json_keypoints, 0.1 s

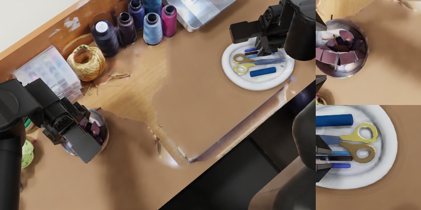R 290 -308 30, 0 0 -100, 89 -47 0, 17. L 418 264 133, 0 0 -100, -9 100 0, 69. Camera 152 205 965, 21 -17 -96, -63 -78 0
{"right": {"points": [289.8, -307.2, 150.4, 273.8, -299.2, 30.3, 306.3, -316.2, 30.5]}, "left": {"points": [418.6, 263.8, 252.6, 414.4, 308.1, 132.6, 422.3, 219.4, 132.6]}}

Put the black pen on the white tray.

{"right": {"points": [289.7, -307.5, 157.5, 270.4, -297.8, 37.5, 309.0, -318.2, 37.5]}, "left": {"points": [418.6, 263.8, 252.4, 414.3, 308.4, 132.4, 422.3, 219.3, 132.4]}}
